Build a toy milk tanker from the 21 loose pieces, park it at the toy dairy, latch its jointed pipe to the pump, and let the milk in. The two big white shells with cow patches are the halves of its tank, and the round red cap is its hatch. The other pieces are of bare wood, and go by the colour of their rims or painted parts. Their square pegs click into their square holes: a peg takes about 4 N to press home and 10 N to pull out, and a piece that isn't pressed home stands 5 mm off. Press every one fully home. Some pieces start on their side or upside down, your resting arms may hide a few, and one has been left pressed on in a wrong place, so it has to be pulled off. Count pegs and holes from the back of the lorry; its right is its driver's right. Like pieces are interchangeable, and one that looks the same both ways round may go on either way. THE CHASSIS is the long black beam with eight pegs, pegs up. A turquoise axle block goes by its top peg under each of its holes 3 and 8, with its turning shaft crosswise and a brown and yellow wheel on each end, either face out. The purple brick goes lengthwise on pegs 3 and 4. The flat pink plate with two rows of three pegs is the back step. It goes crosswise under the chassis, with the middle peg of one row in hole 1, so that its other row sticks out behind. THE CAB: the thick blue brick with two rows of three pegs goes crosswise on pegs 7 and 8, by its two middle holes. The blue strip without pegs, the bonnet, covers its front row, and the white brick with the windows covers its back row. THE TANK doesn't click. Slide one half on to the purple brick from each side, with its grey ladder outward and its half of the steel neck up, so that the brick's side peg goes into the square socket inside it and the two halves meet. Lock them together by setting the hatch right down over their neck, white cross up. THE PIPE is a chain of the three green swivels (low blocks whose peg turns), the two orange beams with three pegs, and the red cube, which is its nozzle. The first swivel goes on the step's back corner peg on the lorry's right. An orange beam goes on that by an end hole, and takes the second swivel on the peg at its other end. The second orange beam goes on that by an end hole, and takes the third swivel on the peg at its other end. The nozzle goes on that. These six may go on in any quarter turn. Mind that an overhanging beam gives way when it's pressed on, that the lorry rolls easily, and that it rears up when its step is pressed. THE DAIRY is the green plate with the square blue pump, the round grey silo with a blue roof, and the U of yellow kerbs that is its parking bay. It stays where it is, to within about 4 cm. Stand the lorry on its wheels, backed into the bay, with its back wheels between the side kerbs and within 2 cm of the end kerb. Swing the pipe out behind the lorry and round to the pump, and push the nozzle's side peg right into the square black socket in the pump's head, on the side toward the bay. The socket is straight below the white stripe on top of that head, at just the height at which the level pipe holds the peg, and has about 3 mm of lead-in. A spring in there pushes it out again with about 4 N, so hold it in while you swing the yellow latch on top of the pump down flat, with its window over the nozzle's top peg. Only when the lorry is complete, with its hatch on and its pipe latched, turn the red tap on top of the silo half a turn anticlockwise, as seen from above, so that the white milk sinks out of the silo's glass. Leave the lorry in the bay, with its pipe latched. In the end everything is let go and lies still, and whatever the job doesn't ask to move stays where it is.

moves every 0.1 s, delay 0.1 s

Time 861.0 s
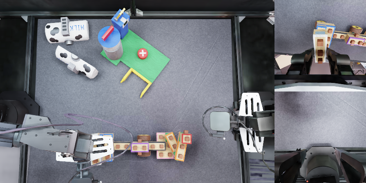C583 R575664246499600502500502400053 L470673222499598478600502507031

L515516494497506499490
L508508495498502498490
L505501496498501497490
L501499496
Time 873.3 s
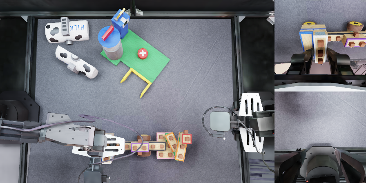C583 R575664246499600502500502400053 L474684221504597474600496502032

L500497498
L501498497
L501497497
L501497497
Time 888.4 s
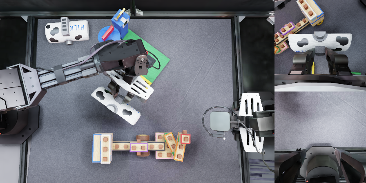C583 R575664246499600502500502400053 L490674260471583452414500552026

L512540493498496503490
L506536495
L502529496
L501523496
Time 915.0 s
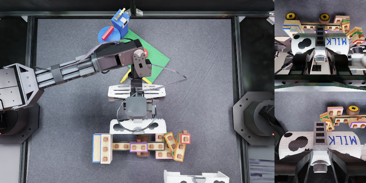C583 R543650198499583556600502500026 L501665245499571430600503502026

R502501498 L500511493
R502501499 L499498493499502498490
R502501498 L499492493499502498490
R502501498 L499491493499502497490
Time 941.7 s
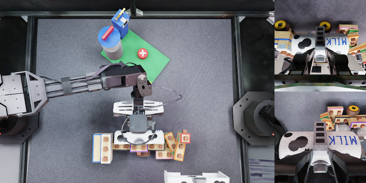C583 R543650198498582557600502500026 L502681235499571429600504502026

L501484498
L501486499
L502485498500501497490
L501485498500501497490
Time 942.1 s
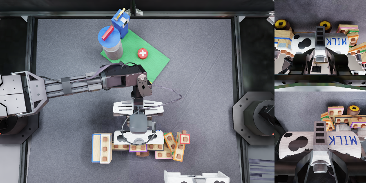C583 R543650198498582557600502500026 L501681235498571429600504502026

L501485498500501497490
L502486499500501497490
L501485499500501497490
L502484499500501497490
L502484498501501497490
L502485499500501497490
L502485498500501497490
L501485498500501497490
L501485498500501497490
L502485498500501497490
L502484498500501497490
L501485498500501497490
L502484498500501496490
L501485498500501496490
L502485497500501497490
L501485498500501497490
L501486498500501497490
L501485497500501496490
L501484496500502495490
L500484496499502495490
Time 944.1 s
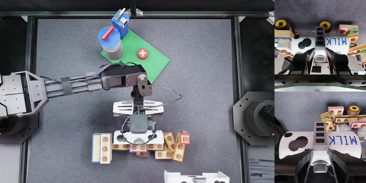C583 R543650198498582557600502500026 L501681235498571429600504502026

L499484496499502495490
L500482495499502495490
L499481495499502495490
L499481495499502495490
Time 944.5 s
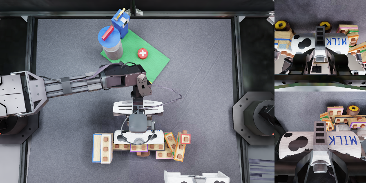C583 R543650198498582557600502500026 L501681236499571429600503501026

L499481495499501495490
L499481495499501496490
L500480496499501496490
L499481496499502496490
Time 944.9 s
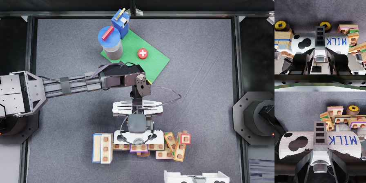C583 R543650198498582557600502500026 L501681235499571429600502501026

L500481496499502496490
L500481495499501496490
L500481496499501496490
L500481496499501496490
L501480496499502495490
L500481495500502496490
L500480495499501496490
L500481496499501496490
L501481496499501496490
L500482496499501496490
L500480496499502496490
L500480495499502496490
L500479495499502495490
L501478495500501495490
L501476494500501495490
L501475494500502494490
L500474494499502494490
L500474494499502494490
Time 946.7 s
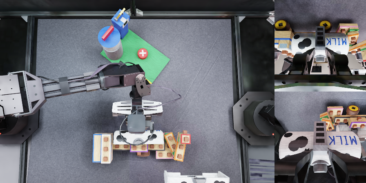C583 R543650198498582557600502500026 L501680235500571429600501501026

L500476493499502495490
L500479493500502496490
L499478493499502495490
L500479494499502495490
L500479494499502496490
L500479494499502495490
L500478493499502495490
L501478493499502495490
L500480493499502496490
L501479493499502495490
L500479493500502495490
L501478493499502495490
L500479493499502496490
L500480494500502496490
L500480493499502496490
L500480493500502496490
L501479494499502495490
L500479493499502495490
L501479495500501495490
L501481494500501496490
L500479494500502496490
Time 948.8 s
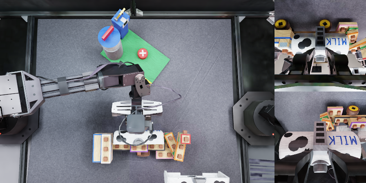C583 R543650198498582557600502500026 L501679235501571429600500501026

L499479494499502496490
L500480494499502496490
L500480493499502496490
L501479493499502495490
L500479494499502495490
L500479493500502495490
L500480494499502496490
L500480494499502496490
L500481494499502496490
L500481494499502496490
L501480493499502495490
L500480493499502495490
L501480494499501496490
L500481494499502496490
L500480494499502496490
L500481493499502496490
L500479493500502496490
L500480493499502496490
L500480493499502495490
L500500500500500500490
L500500500
L500496499
L500492497
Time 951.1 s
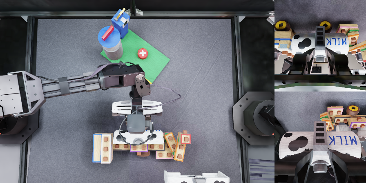C583 R543650198498582557600502500026 L501681236500571430600502501026

L501490497
L500490497
L500491497
L500489497
L502484496499501496490
L503481494499501496490
L505476495499501494490
L506473495499501494490
L506472492499501494490
L504473490498502494490
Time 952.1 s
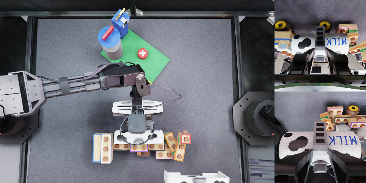C583 R543650198498582557600502500026 L502680236501571430600501502026

L503475488498503495490
L502476490499502495490
L502477491499502495490
L502477492499502495490
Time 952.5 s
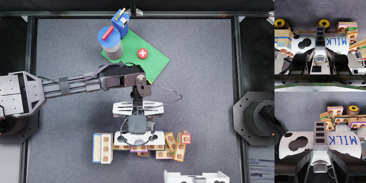C583 R543650198498582557600502500026 L502679235500570429600501501026

L501478492499502495490
L502478492499502495490
L502477493500502495490
L502478493499501495490
L502478493499502495490
L502478493499502495490
L501477493499502495490
L502478493499502495490
L502477493500502495490
L502478494499502495490
L502477493499502495490
L502478493500502495490
L501478492499502495490
L501478492499502495490
L502478493499501495490
L502479495500502495490
L501478492499502495490
L501478493499502495490
L501478492499502495490
L502478493499502495490
L502478493500502495490
L501478493500502495490
L501478493500502495490
L501478493499502495490
L502478494500501495490
L501478493499502495490
L501478493499502495490
L501479493500502495490
L501478493499502495490
L501478492499502495490
L501478494500502495490
L501478492499502495490
L500479493499502496490
L501479493499502496490
L501478493500502495490
L502477493500502495490
L502478493499502495490
L500500500500500500490
L500500500
L500497500
L500492497
L500491497
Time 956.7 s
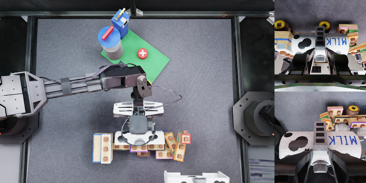C583 R543650198498582557600502500026 L502681235500571429600502502026

L501490497
L501479498
L500468498
L501460499499501497490
L501455501500501496490
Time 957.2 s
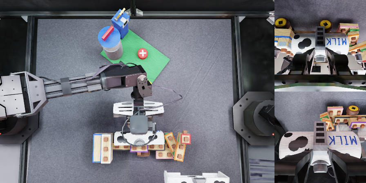C583 R543650198498582557600502500026 L502678235498570429600505502026

L502458501500501495490
L501464500500501494490
L501474499500501494490
L501483498500501495490
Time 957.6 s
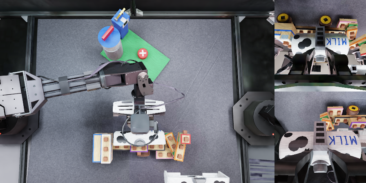C583 R543650198498582557600502500026 L502674235498570429600505502026

L502485498500501495490
L500487497500501495490
L500490498499501495490
L500490498499501496490
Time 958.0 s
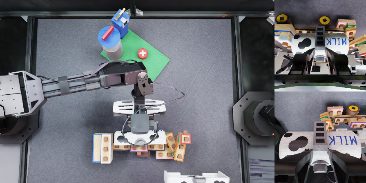C583 R543650198498582557600502500026 L502675236499571429600504503026

L500488498499501496490
L500487497499502496490
L500487497499501496490
L499487497499501497490
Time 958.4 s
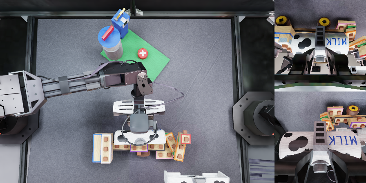C583 R543650198498582557600502500026 L502676236500571429600503503026

L500486497499501497490
L500485497499501497490
L500485497499501497490
L499485496499501497490
L500485497499501497490
L500485497499502497490
L500484497499502496490
L500485497499501497490
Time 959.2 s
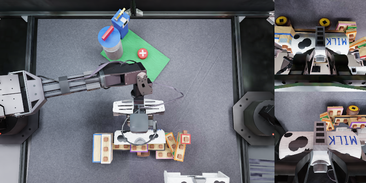C583 R543650198498582557600502500026 L502677236499571429600504503026

L501485497499501496490
L501485498500501497490
L501485497499501497490
L500485497499501497490
L500485497499501497490
L500484497499501496490
L500485496499501497490
L500486495499502496490
L500486494499502495490
L501488493499502495490
L501488493500503495490
L500489492499503496490
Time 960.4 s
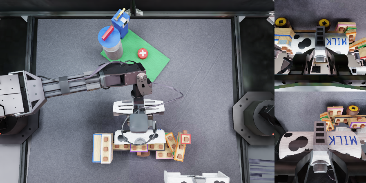C583 R543650198498582557600502500026 L502678236500571430600502503026

L500490490499503496490
L499488491499503496490
L499487491499503496490
L499486492499502497490
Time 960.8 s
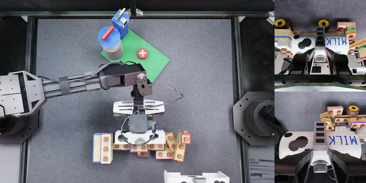C583 R543650198498582557600502500026 L502679236500571430600501502026

L500485492499502497490
L499486493499502497490
L499486491499502497490
L500485492499502497490
L499485492499502497490
L500483492499502496490
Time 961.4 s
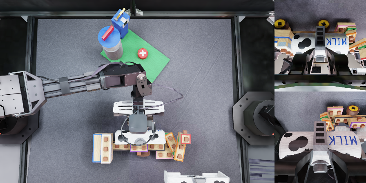C583 R543650198498582557600502500026 L502679236501571430600501502026

L499484492499502497490
L499485492499502497490
L499483491499503497490
L500483492499502496490
L500484492499502497490
L500484492499503497490
L499484492499503497490
L500484492499502496490
L501484493500502496490
L501483492499502496490
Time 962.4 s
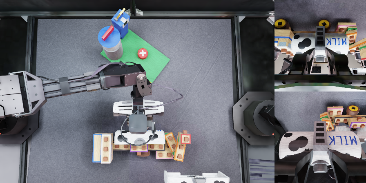C583 R543650198498582557600502500026 L502679236500571430600501502026

L500483492499502496490
L500484492499502497490
L500484493499502497490
L500484492499502496490
L499484493499502497490
L500483492499502496490
L500484491499503497490
L500483492499502496490
L500483493499502496490
L501483493499502496490
L500484492499503497490
L500483493499502497490
L500483492499502496490
L501484492499502496490
L500484493499502496490
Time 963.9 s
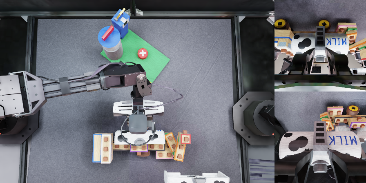C583 R543650198498582557600502500026 L502679236500571430600501502026

L500483493499502496490
L500484492499502497490
L500483491499503497490
L499484489499503496490
L499484487499503497490
L499484488499503497490
L498484488499504497490
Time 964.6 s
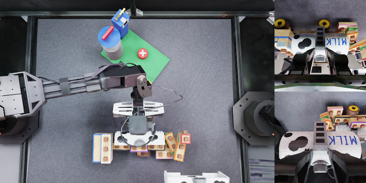C583 R543650198498582557600502500026 L502679234500571430600502501026

L500484491499503496490
L500484492499502497490
L500484492499502497490
L500483492499502496490
L500484493499502497490
L500484493499502497490
L500484493499502496490
L501484493499502496490
L500484492499502496490
L500484493499502497490
L500484493499502497490
L500484492499502497490
L500484492499502496490
L500484493499502497490
L500484492499502497490
L501485493499502496490
L500486493499503496490
L501485493499502497490
L500484492499502497490
L500486490499503497490
L500486488499503497490
L500486488499503497490
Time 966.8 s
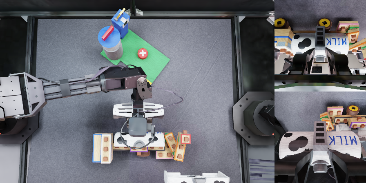C583 R543650198498582557600502500026 L502679233499571430600501500026

L500485490499502497490
L501485490499502497490
L500485490499502497490
L500483490499502497490
L500486490499502497490
L499485490499503497490
L500484490499502497490
L500484490499502497490
L500485490499503497490
L499485491499503497490
L500485491499502497490
L499484490499502497490
L500485490499503497490
L500484491499502497490
L499485490499503497490
L499484491499503497490
L499486490499503498490
L500484490499503497490
L499484490499503497490
L500485490499503497490
L501485491499502497490
L500485490499503497490
L500486489499503497490
L500485488499503497490
L499486486499503497490
L499485487499503497490
L499486487499503497490
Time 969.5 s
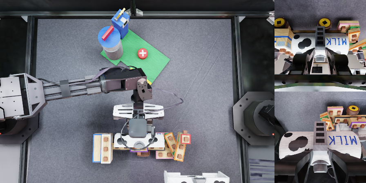C583 R543650198498582557600502500026 L502680233499571430600502500026

L499485487499503498490
L499485488498503498490
L500485488498503497490
L500484488498503497490
L500485488498503497490
L500485488498503497490
L500485488498503497490
L500484489498503497490
L499486488498503498490
L500485488498503497490
L500485489498502497490
L500485489499503497490
L500485489499503497490
L499485488498503497490
L500484488498503497490
L500486488498503498490
L500485488498503497490
L500485489498503497490
L500485488498503497490
L500485489498502497490
L499486488499503497490
L500485488498503497490
L500486488498503497490
L500484488499503497490
L500485488498503498490
L500485488498503497490
L499485488499503497490
L500485488498503497490
L501484489498503497490
R491504499 L500485488498503497490
R481509497 L500485489498502497490
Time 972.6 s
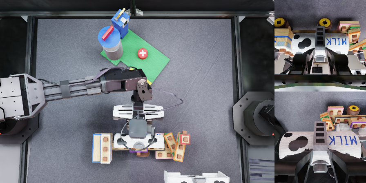C583 R543651198498582557600501501026 L502680233498571430600502500026

R471512496 L500484489499502497490
R465513497 L500485489498502497490
R464514498 L500485488498503497490
R464514499 L500485488498503497490
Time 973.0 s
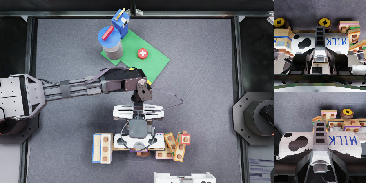C583 R533656196499582557600501501026 L502680232498572430600502500026

R464514499 L500484488498503497490
R464514501 L499485488498503497490
R464513503 L500485488498503497490
R465514504 L500485489499503497490
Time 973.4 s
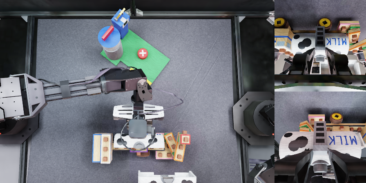C583 R521662196499582557600501501026 L502680232498572430600502500026

R469511505 L500485489499503497490
R473509506 L499485489499503497490
R477507507 L500485488498503497490
R482505506 L500485488498503497490
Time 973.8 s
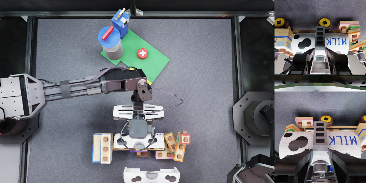C583 R511667198499582557600501501026 L502680232498572430600502500026

R488501505 L499485488499503497490
R490501505 L500484489499503497490
R490502504 L500485488498503497490
R490502504 L500485489498502497490
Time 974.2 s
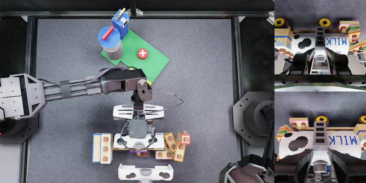C583 R508670199499582557600500501026 L502680232498572430600502500026

R492501505 L500484489499503497490
R493501504 L500485489498503497490
R493501505 L500485488498503497490
R493501506 L500485489499503497490
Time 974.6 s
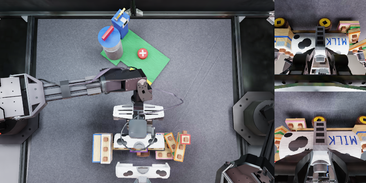C583 R506671200499582557600501500026 L502680232498572430600502500026

R494502504 L500485488498503497490
R496501503 L500485489498503497490
R497499503 L500485489499503497490
R498500502 L500485488498503497490
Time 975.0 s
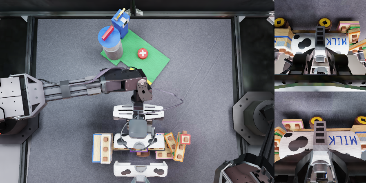C583 R504672201498582557600502500026 L502680232498572430600502500026

R499499502 L500484489498503497490
R499498502 L500485489499503497490
R499498502 L500485488498503497490
R499498501 L500484488499503497490
R499497502 L500485489499503497490
R499497501 L500485489499503497490
R499497501 L501484489498503497490
R499498501 L500485488498503497490
R499498501 L500485489499503497490
R499498502 L500485489498502497490
R499497501 L500484489498503497490
R500498502 L500485489498502497490
R499497502 L500485488498503497490
R499497502 L500485489499503497490
R499498502 L500486488498503497490
R499498502 L500485488498503497490
R499497502 L499484489499503497490
R499498502 L500484489498502497490
R499497501 L500485488498503497490
R499498501 L500485488498503497490
R500497501 L500485488498503497490
R500498501 L500485489499502497490
R499497501 L500485489499502497490
R499498502 L500484488498503497490
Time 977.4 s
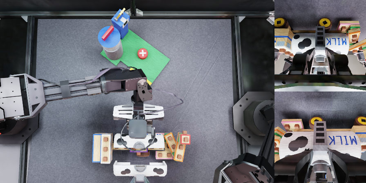C583 R504673201498582557600501501026 L502680232499572430600502500026

R500497502 L500484489498503497490
R499498502 L500485489498503497490
R499498501 L499485489499503497490
R500497502 L499484489498503497490
R500496501 L500485488498503497490
R499498501 L500484488498503497490
R499497501 L500484489498503497490
R498497505501500500490 L500484489498502497490
R498500506 L500484489498503497490
R498500509 L500484489499503497490
R498501510 L500484489498503497490
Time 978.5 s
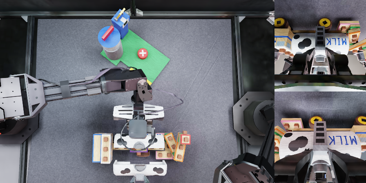C583 R504674202499582558600500501026 L502680232498572430600502500026

R498500510 L499485490498503497490
R497496510 L499485489499503498490
R498491506 L500485489499503497490
R499492506 L500485489498502497490
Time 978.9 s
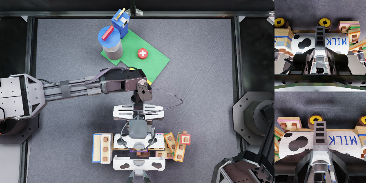C583 R503676205500581559600499501026 L502680232498572430600502500026

R499491508 L500484489498503497490
R499492507 L500484489498503497490
R499490505 L500485489499502498490
R499491503 L500484489498503497490
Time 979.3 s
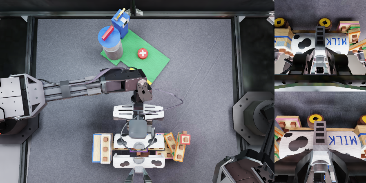C583 R503677206500581559600499502026 L502680232498572430600502500026

R500490501 L500484489498503497490
R500490501 L500484489498503497490
R500490501 L501484489498503497490
R499491502 L500484488498503497490
R499489502 L501485489498503497490
R500490501 L500486489498503497490
R499490501 L500484488498503497490
R499491501 L501485489498502497490
R500489501 L500485489498503497490
R499490500498501502490 L500485489498503497490
R499490502 L501485490499502497490
R500491501 L500484488498503497490
R499490500499500503490 L500485489498503497490
R499490501 L500485489498503497490
R499490502 L501484489498503496490
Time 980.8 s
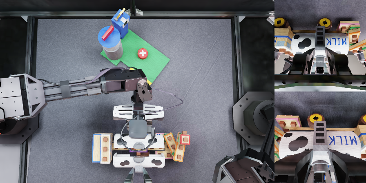C583 R503677207500581559600499502026 L502680232498572430600502500026

R499490501 L501485489498503497490
R499490502 L500485489498503497490
R499489501 L500485489499502497490
R499489502 L500484490499502497490
R500490502 L500485489498503497490
R500489501 L500484489498503497490
R499490502 L499486490498503497490
R499490502 L500485489498503497490
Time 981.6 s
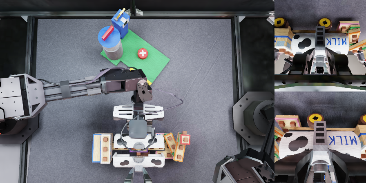C583 R503677207500581559600499502026 L502680232498572430600502500026

R499490501 L500484489498503497490
R499489501 L501484489499503497490
R499488501 L500485489498503497490
R500489501 L501485489498503497490
R500489501 L501484489498502497490
R500492501 L501484489499503497490
R499494501 L501485489498502497490
R499493501 L501484489498503497490
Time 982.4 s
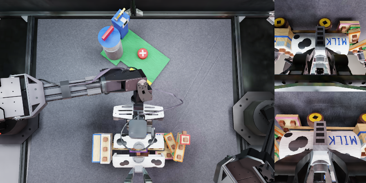C583 R503676207499581558600500502026 L502680232498572430600502500026

R499494501 L501485489499503497490
R500494500 L501484488498503497490
R500493501 L501485489499503497490
R500493501 L501485490499502497490
R500493501 L501484489498502496490
R499493502 L501484490498502497490
R500494500 L501484490498502497490
R500494501 L500484490498502497490
R500494501 L500484490499503497490
R500496500 L501484489498503497490
R500495500 L500484489498503497490
R499497501 L500485490498502497490
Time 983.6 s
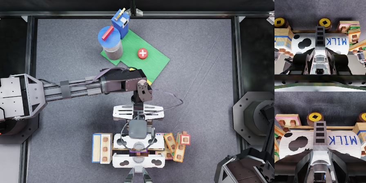C583 R503675207499581558600500502026 L502680232498572430600502500026

R500496500 L501485490499502497490
R500498501 L501485490499502497490
R500500502 L500485489498503497490
R499501502499501501490 L500485490498503497490
R499502501 L501484488498503497490
R500503502500501501490 L501485489498503497490
R499504503 L501485490498502497490
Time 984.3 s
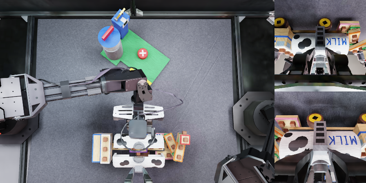C583 R503677207499582558600501501026 L501680232498572430600502500026

R500503503 L501484489499502497490
R499503502500501500490 L501484488498503497490
R500501502 L501485490498503497490
L501485490498502497490
